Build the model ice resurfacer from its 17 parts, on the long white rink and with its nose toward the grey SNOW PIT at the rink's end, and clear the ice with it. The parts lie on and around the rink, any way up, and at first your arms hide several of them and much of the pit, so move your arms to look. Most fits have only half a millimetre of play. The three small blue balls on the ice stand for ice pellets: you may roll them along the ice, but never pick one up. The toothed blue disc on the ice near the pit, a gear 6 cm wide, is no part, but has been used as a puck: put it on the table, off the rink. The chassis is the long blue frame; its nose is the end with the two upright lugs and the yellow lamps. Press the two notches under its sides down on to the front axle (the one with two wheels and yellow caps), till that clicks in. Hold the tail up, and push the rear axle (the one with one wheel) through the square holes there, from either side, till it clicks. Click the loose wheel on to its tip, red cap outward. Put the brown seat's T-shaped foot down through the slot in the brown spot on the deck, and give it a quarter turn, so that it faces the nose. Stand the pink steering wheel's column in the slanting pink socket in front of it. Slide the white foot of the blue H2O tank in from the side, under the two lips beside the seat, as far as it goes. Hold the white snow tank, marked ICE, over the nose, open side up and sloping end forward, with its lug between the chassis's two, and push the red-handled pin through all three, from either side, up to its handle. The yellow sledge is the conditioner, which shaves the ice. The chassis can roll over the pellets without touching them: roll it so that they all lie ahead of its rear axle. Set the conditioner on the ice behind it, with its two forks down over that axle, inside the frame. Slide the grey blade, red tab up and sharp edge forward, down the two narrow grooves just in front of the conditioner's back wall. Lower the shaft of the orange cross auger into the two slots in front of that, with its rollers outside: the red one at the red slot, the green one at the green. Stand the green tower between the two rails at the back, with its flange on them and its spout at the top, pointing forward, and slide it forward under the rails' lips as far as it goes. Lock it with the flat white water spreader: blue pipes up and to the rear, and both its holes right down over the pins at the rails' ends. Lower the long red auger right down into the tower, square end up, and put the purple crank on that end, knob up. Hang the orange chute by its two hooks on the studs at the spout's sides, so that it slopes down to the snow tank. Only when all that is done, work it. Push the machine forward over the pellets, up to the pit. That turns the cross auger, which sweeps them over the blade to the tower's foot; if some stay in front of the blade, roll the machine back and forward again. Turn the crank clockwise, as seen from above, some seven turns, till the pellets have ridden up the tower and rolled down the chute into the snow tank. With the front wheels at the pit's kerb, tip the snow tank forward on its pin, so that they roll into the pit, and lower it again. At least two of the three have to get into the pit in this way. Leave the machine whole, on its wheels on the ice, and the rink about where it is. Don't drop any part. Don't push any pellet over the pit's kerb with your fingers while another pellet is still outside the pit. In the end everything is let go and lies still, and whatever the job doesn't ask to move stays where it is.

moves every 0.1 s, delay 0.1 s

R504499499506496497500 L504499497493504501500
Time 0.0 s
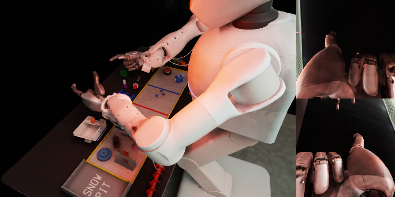C543 R460646478423498436553443438094e577600512 L431640432471480593416552485098e510616332

R507498498512491495500 L509498493486508502500
R508496500514490494500 L509496490484508503494
R508496499514491494500 L509497491484508503494
R508496500513491494491 L508497491484508503490
R508497500513491494491 L509496491484509503492
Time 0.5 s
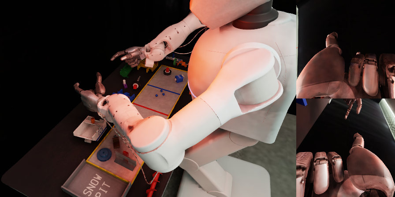C543 R463645477435520427558451435091e578592515 L437639429485504599412544485090e508607324

R508497500514491494489 L509496491484509503490
R509497499514490494493 L509496491484508503493
R508496499513490494491 L509496492484508503490
R508496499513491494493 L509497492484509503493
R508496499514491495490 L509496492484509503490
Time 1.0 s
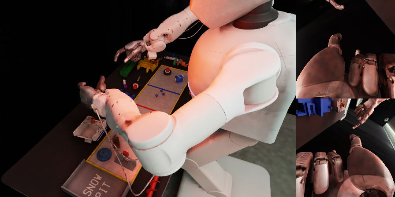C543 R469643475455549425566462435070e578581517 L443638425502537593407534489069e507594316

R508497499514490494493 L509496492484508503493
R508497499514490494491 L510496492484508503490
R508496498513491494493 L510497491484509502493
R508497498513491494490 L509497491484509502492
R508497498514490494493 L509496492484508503494
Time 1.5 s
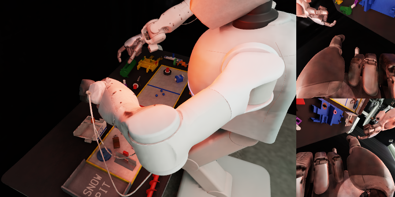C543 R473642474473569433573469439053e577573517 L448637421513561578404528495052e507585312

R508497498514490494500 L510496493484509503500
R508496498514490495500 L510497493484509503500
R508497498513490494500 L510497492484508503500
R508497498513491494500 L510497492484509503500
R508497498514491494500 L510497493484509503500
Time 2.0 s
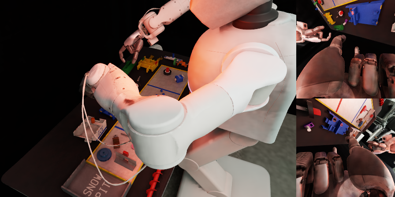C543 R478640473495588452582476448047e574564515 L454635416521584549402522504047e507577313

R508497498514490494500 L510496493484509503500
R507496497514490494500 L510496493484509503500
R508496498514490494500 L510497493484509503500e496479510
R508497498513490494500 L510497493484509503500e496476512
R507497498513491495500 L509496493485508503500
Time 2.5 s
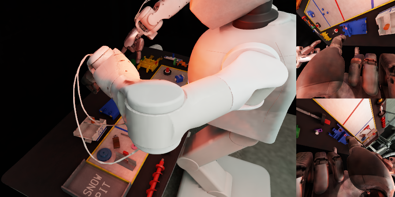C543 R483639472513597477588478458047e570556511 L460633412522596518403519515047e505569316

R504498499508495497500 L505498496491505501500
R504499499507495497500e493486490 L505498497492504501500
R506499499509493496500e491483487 L507498495489506502500e499479512
R505497498508494496500 L507498496490506502500e500476513
R505498499508495496500 L506497497491505502500
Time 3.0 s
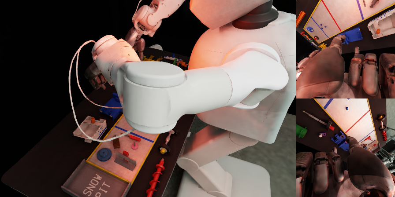C543 R486638471521598495591478465047e566550506 L463632409520598497404520521047e504561322

R504498499508494497500 L506498496491505502500
R504498499507495497500 L505498496491505502500
R504499499506496497500 L504499496492504501500e502478514
R503499499506496498500e494488489 L504499497494503501500e504474515
R503499499506496498500e494487488 L503497498494503502500
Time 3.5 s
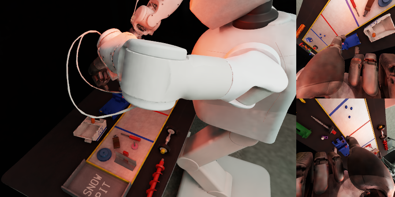C543 R488638470527596510593477470047e563547502 L466632407516597481406521526047e505553327

R502498499505496498500 L504499498494503501500
R503499500504497498500 L504500497495503501500
R502499500504498499500 L503499498495503501500e506479515
R502499500504497499500 L502499498495503501500e507474518
R502499500503498499500e497492491 L501498499497502501500
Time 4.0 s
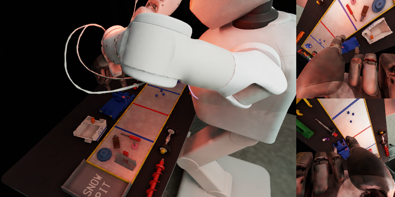C543 R489637470528594519594477474047e561543498 L468631406513595470407522529047e506545333

R502499499503498498500e496491490 L502499499497501500500
R501499499503497498500 L503499498496502500500e506484514
R502499500504498499500 L503499498496502501500e508480517
R502499500504498499500 L502499498496502501500
R502499500504497498500 L503499498496503501500
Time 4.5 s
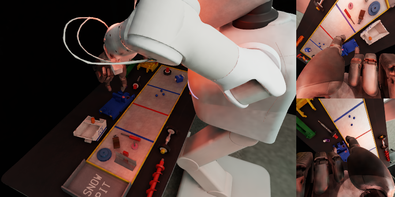C543 R490637469530592526594476477047e559540494 L469631405511592464408523530047e509538340

R502499500504497498500e496492489 L503499498495503501500e507487515
R502499500504498499500e496491488 L503500498495502501500e508485518
R501499499503498499500 L502499500497502501500
hold
hold
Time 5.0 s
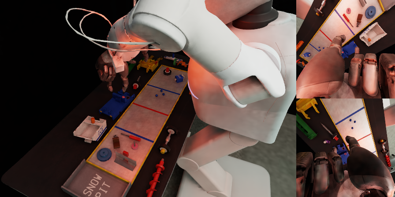C543 R491636469531589532594475479047e558538490 L470631404509590458408524532047e511534344

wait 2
L498503490496499498500e501499503
L496510466489496494500e503496508
L495512440482491490500e506492512
L495506423479487487500e507490515
L496495422480484487500e508490516
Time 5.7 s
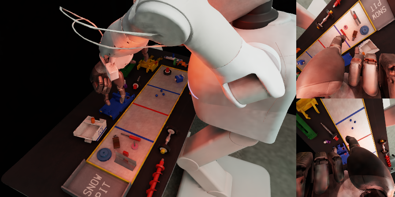C543 R491636469531589533594475479047e558538490 L469634380527575440411543513047e513532348

L498487436484485490500e508491514
L500489462491490495500e505495509
L500495486497496498500e502498503
L500499498
hold
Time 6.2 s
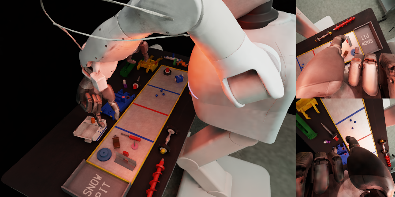C543 R491636469531589533594475479047e558538490 L468630362544562435415552492047e515529353

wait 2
R501501503501499500500e501500501
R504504511504496499500e501499501
R509507520507491497500e502498500
R513508528510488495500e502497500
R516508534513486493500e503497500
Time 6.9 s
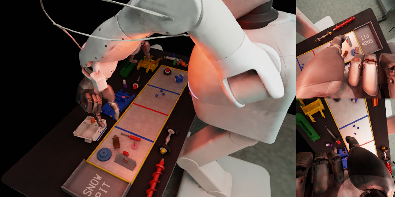C543 R495639478530584546595472488047e558537490 L468631362544562435415552492047e515529353

R519508539514485491500e503496500
R521506541514485490500e503496499
R522504540514485489500e503496499
R522502538513487489500e503496500
R520500532512490490500e503497500
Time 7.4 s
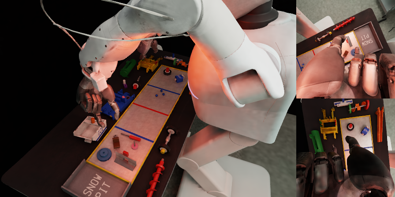C543 R506642499527562574589455505047e560535490 L468631362544562435415552492047e515529353

R515498524509492492500e502498500
R509499514505495495500e501498500
R503500505e500499500
hold
hold
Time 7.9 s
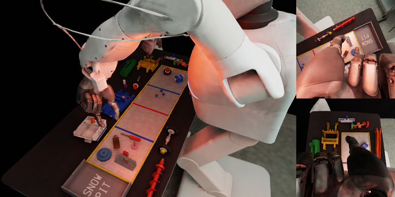C543 R510641506525553581585448507047e561534490 L468631362544562435415552492047e515529352

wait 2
L500504501501500500500e499501498
L499516506506502500500e493507491
L498530513514503500500e487515480
L498540518520504499500e483523470
L499546523524504500500e482531463
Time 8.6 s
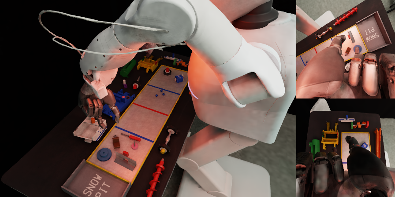C543 R510641506525553581585448507047e561534490 L467640366542571443415553503047e512534346

L500547526528502501500e484537457
L499543526530500502500e488541454
L497537523531497504500e495544452
L494529518531495507500e502544451
L492521511529494508500e509542453
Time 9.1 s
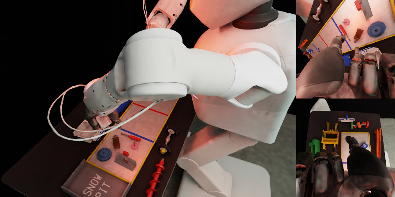C543 R510642506525553581585448507047e561534490 L465663381534594494411534531047e507556322

L490514502525492509500e515538458
L489508495520491510500e518532464
L491504490516493509500e518525471
L493501490511494507500e515517479
L495500493506496504500e510510488
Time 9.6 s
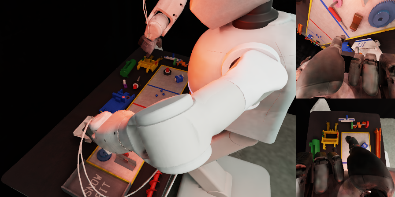C543 R510642506525553581585448507047e561534490 L460667380517594529404509527047e513571305

L498500497502499502500e504504495
hold
hold
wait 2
L493510485501495502500e503505497
L483530453501486505500e508513491
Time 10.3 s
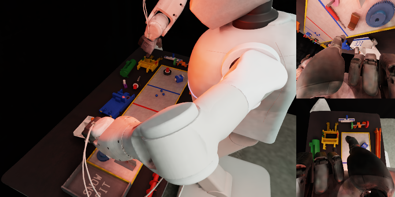C543 R510642506525553581585448507047e561534490 L458669376512593534403504522047e516574301

L485533444499484505500e510514490
L495517471499492502500e506507495
L499503495
hold
hold
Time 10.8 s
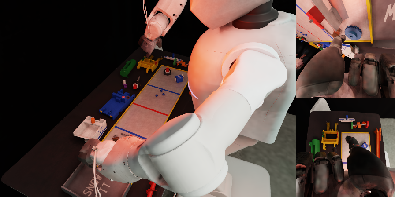C543 R510642506525553581585448507047e561534490 L454677362503594534400500508047e518578299

hold
L500505503
L500511505
L501511504
L501510504499501499500
L500512505
L500509504
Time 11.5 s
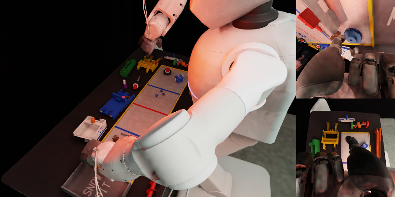C543 R510642506525553581585448507047e561534490 L454683364504594534400501509047e514579303

L501507503
L500508504
L500505502500501500460
L500501501500501500460
L500500500500500500471
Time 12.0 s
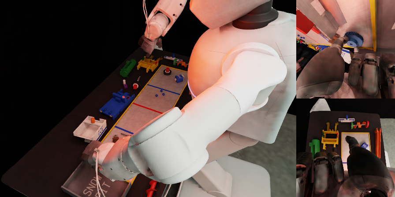C543 R510642506525553581585448507047e561534490 L454686365504594534400501510031e512581305

L500500500500500500471
L500500500500500500471
L500490500
L500480500
L488472494
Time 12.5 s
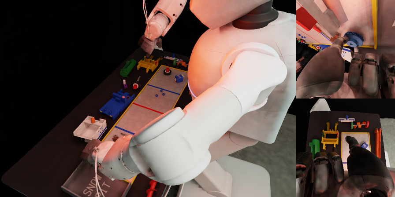C543 R510642506525553581585448507047e561534490 L454683366504594534401501510031e513580304

L477467489
L473465488
L473465488
L485480493
L496495498
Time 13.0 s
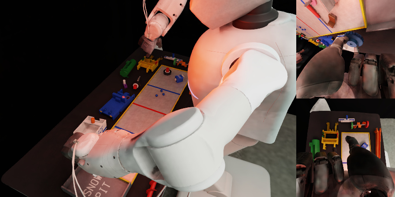C543 R510642506525553581585448507047e561534490 L443666360504594533400501510031e517575300

hold
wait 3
L497501499e498501502
L489502497498501501490e494502506
L478504496497501502490e489505511
L470506497497502502490e484510517
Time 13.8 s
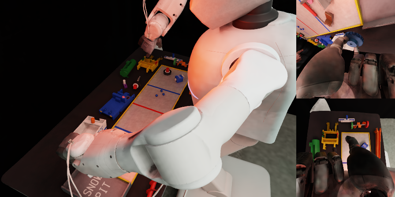C543 R510642506525553581585448507047e561534490 L437666358502595531401499510031e515577303

L467509499498502502490e482514521
L468512503e482520524
L471516506e483525526
L477521508502501499490e486529527
L484524509503500499490e490532526
